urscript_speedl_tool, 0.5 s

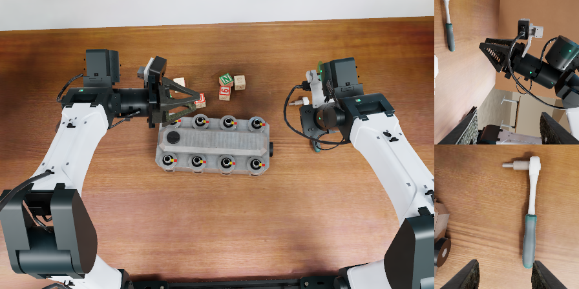R 212 760 347, -7 93 37, 98 1 17, 38. L -61 653 339, 97 21 12, 20 -97 10, 41. Camera 892, -1 94 35, 100 1 0

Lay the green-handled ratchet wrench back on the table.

speedl(in_tool([0.019, -0.031, -0.032, 0.00, 0.00, 0.00]), a=5) # right
rq_move(149) # right
speedl(in_tool([0.000, 0.000, 0.000, 0.00, 0.00, 0.00]), a=5) # left
rq_move(140) # left
